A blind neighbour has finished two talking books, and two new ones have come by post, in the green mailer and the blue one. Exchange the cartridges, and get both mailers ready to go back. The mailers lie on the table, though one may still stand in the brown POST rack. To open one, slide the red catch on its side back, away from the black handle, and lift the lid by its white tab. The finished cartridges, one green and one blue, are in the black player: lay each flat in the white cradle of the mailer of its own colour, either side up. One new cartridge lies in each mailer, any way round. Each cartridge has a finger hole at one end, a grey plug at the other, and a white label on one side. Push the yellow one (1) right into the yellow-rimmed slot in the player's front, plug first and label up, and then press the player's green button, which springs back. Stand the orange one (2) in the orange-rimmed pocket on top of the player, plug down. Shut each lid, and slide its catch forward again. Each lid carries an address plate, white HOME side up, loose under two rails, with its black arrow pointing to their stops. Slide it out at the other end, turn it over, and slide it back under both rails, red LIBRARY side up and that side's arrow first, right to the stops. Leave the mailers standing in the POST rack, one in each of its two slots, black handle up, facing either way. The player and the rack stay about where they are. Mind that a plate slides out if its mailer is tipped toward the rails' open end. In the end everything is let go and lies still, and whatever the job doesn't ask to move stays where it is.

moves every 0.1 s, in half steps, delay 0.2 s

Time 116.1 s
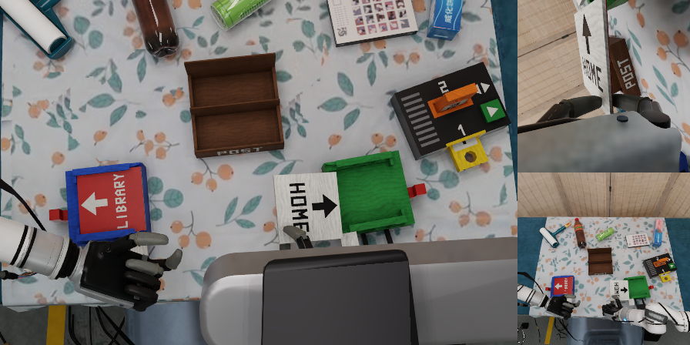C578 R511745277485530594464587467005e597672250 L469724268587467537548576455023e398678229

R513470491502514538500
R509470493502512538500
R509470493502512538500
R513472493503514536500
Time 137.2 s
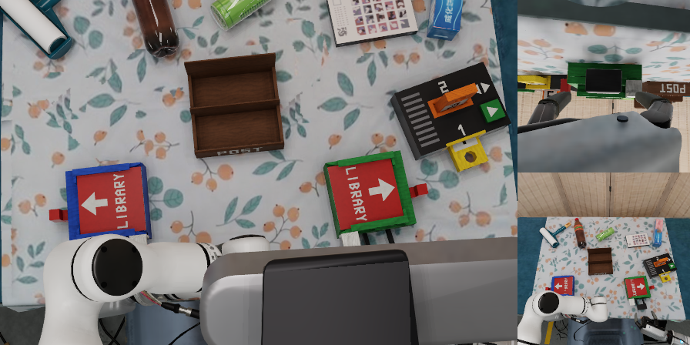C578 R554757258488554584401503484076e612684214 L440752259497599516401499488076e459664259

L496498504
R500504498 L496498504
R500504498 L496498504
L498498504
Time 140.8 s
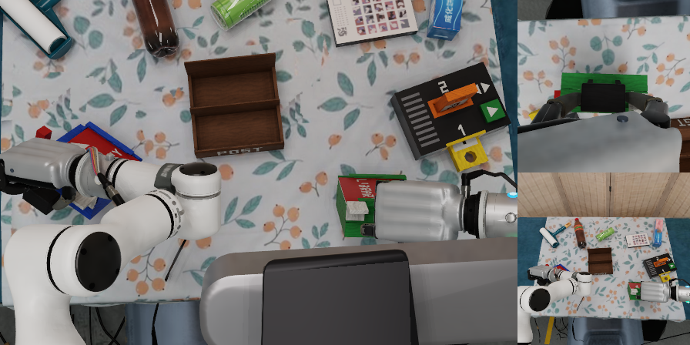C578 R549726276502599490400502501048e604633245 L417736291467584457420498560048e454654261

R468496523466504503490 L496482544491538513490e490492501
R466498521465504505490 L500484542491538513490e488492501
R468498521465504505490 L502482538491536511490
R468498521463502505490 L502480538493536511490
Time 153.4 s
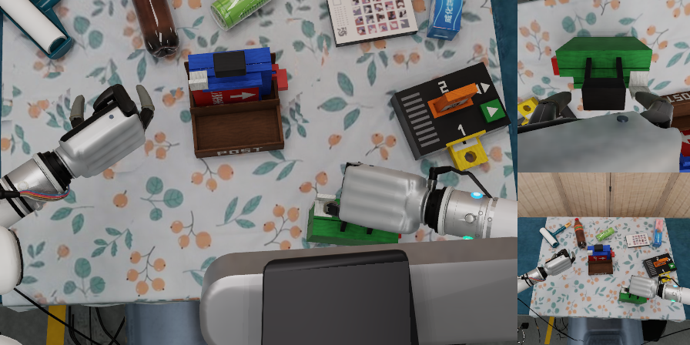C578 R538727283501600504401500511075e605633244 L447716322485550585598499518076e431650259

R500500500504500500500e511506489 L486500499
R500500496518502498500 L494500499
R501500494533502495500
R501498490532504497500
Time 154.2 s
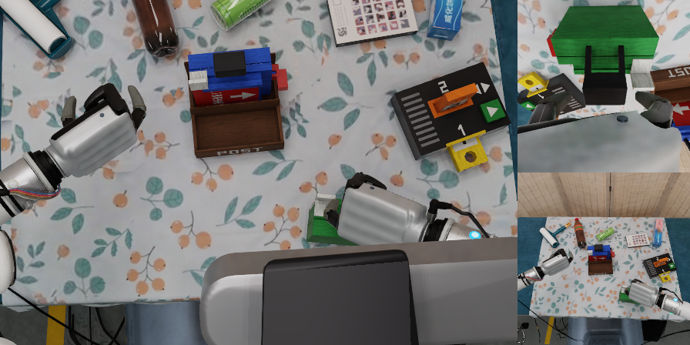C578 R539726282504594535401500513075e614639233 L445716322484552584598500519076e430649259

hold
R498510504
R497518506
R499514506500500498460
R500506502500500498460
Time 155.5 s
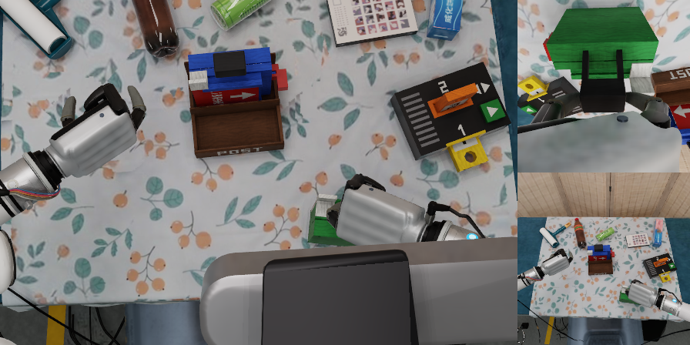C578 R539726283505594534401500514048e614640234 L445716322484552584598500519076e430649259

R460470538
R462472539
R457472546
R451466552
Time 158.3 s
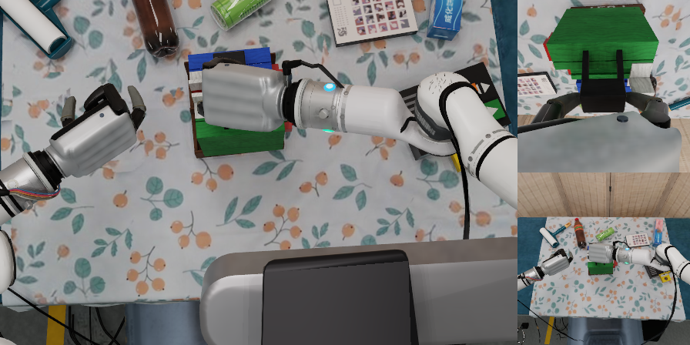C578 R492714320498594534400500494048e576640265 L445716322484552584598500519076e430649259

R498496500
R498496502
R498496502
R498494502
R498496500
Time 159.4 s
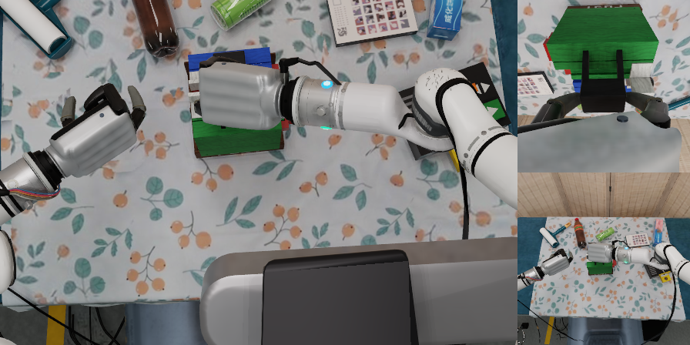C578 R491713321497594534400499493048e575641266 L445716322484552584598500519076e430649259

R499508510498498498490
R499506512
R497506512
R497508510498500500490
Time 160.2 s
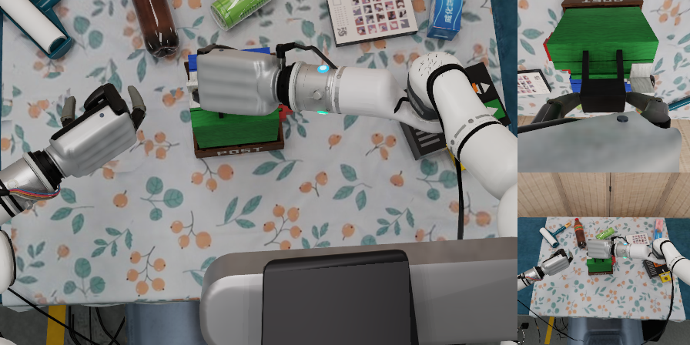C578 R490715326497594533400500492048e570644267 L445716322484552584598500519076e430649259

R499506508
R500510502
R500514500
R502516500
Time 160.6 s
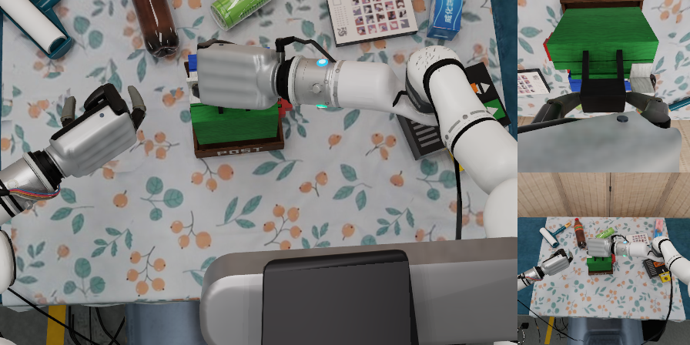C578 R490716327497595532400499493048e569646268 L445716322484552584598500519076e430649259

R504516500
R504516498
R502516498
R502516500
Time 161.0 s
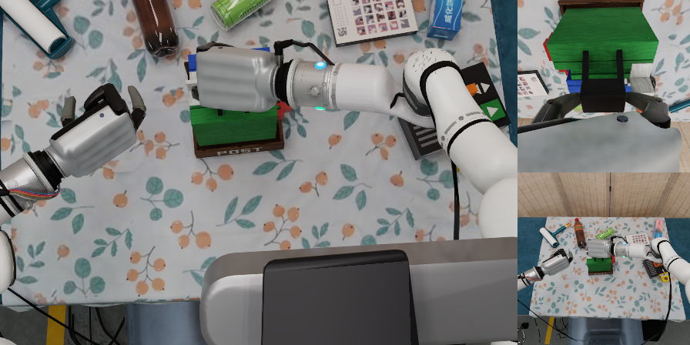C578 R490719327497595532400499492048e568648268 L445716322484552584598500519076e430649259

R502516500
R502514500
R502514500
R502516502
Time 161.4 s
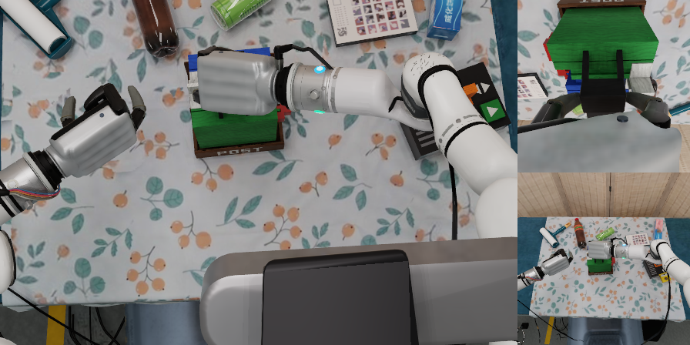C578 R490721327497595532400500492048e568650268 L445716322484552584598500519077e430649259

R502514500
R502514498
R502516498
R502514500
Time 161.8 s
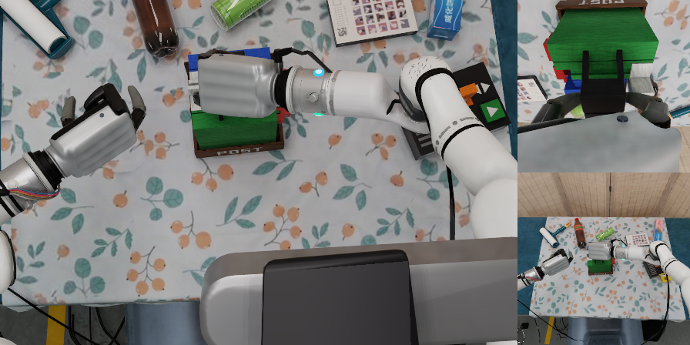C578 R490724327497595532400500492048e567652268 L445716322484552584598500519077e430649259

R502508500
hold
hold
hold
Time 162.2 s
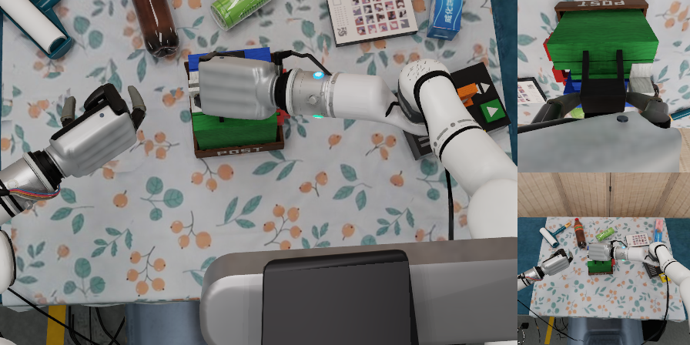C578 R490726327497595532400499492048e567653268 L445716322484552584598500519077e430649259

R502502500498500500539
R500502500500500500539
R500502500500500498527
R500502498498500500507
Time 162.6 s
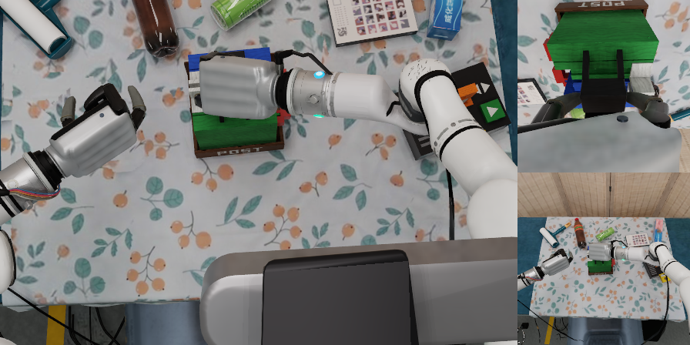C578 R490725327497595532400499492060e567654268 L445716322484552584598500519077e430649259

hold
hold
R502504498
R503476490
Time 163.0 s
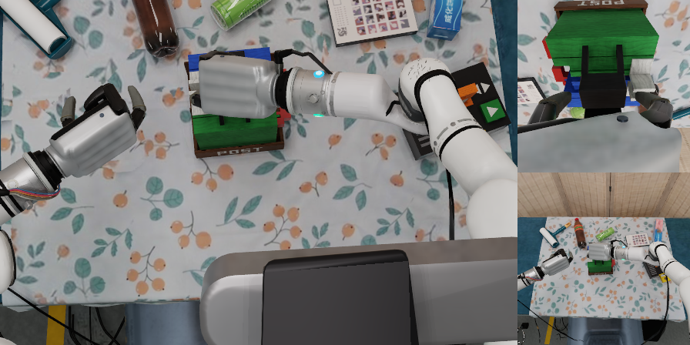C578 R490725327497595532400499492075e567653268 L445716322484552584598500519077e430649259

R502448482
R500440480
R500448478
R502448458
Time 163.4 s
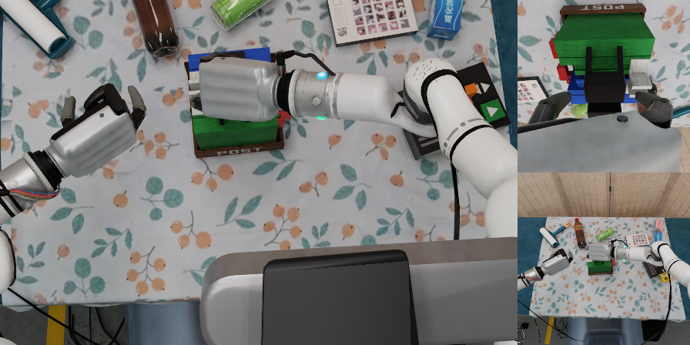C578 R491720324497595531400500492075e571647267 L445716322484552584598500519077e430649259

R503440442
R504462462
R503488492
R504500504
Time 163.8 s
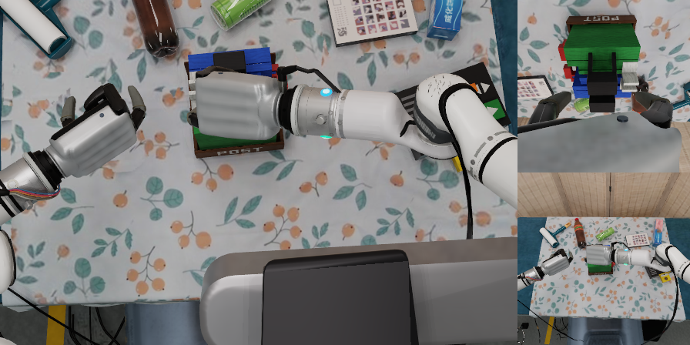C578 R491710315497595532400499491075e577636264 L445716322484552584598500519077e430649259

hold
hold
hold
hold
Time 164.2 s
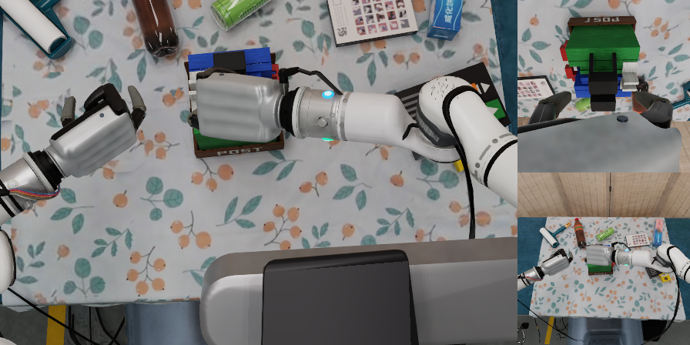C578 R491709315497595532400499492075e578635264 L445716322484552584598500519077e430649259

hold
hold
hold
hold
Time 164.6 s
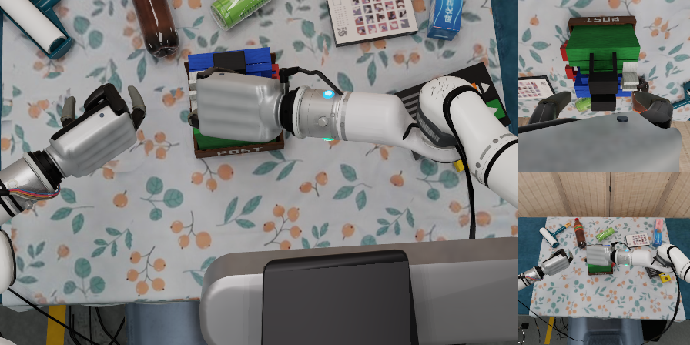C578 R491709315497595532400499492075e578635264 L445716322484552584598500519077e430649259

hold
hold
hold
hold
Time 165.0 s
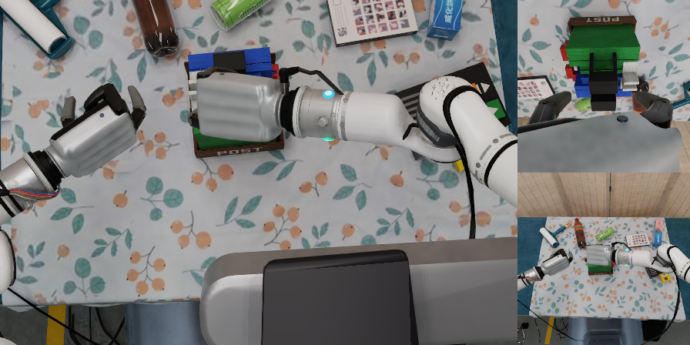C578 R491709315497595532400499492075e578635264 L445716322484552584598500519077e430649259

done
